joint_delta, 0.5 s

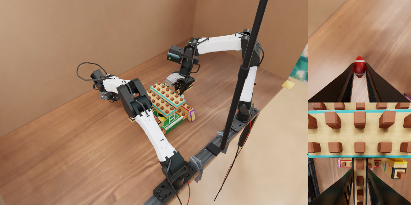R joints 24 99 79 -64 -14 -65, 290 -76 149, 0 27 -96, 100 -1 0, 31. L joints -5 145 120 -39 24 40, 579 138 48, 38 -44 -81, -76 -65 0, 25. Camera -251 601 912, 52 -48 -70, -68 -73 0

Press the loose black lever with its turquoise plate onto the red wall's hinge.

R500529502500507500488 L500500500500500500496
